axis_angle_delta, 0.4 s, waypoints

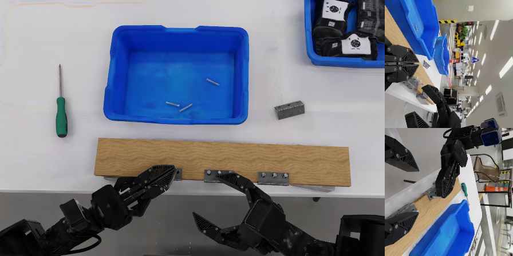R 244 21 98, 44 75 -50, 86 -51 0, 80. L 291 96 98, 56 -83 -5, -83 -56 0, 3. Camera 152 5 854, 29 6 -95, 4 -100 -5

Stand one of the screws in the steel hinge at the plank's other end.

right position: 0.0 0.0 0.0; rotation: 0.57 0.52 0.63 0.1; gripper: 8.0
left position: 0.0 0.0 -0.4; rotation: 0.58 -0.69 -0.42 0.1; gripper: 0.0
